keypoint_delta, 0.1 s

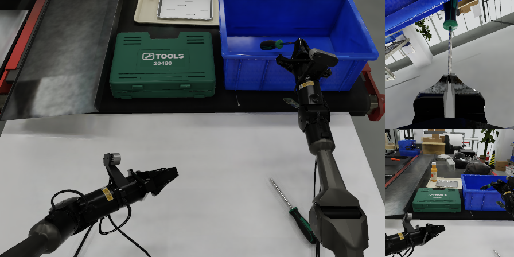R 300 604 754, 0 -17 98, -93 -37 -6, 5. L -53 677 388, 84 14 53, -41 80 44, 54. Camera 883, 1 79 61, 100 -1 0

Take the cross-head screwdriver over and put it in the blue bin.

R499477493496486498506490498 L498504501509494491498495500
